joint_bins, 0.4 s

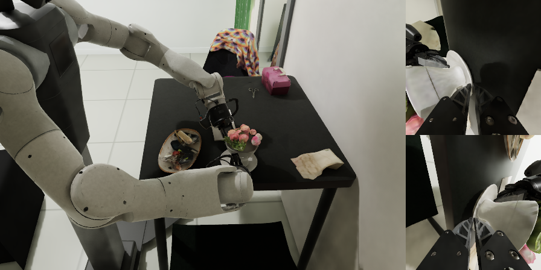R joints -39 -58 21 -58 -71 -43 -7, 542 -51 23, 28 74 -61, -7 65 76, 4. L joints 37 -50 -13 -65 58 -37 1, 533 84 22, 33 -70 -63, -3 66 -75, 4. Camera 372 -695 721, 4 77 -63, 100 -5 1

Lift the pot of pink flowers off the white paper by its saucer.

127 129 128 126 130 130 131 52 127 127 128 130 128 125 128 51
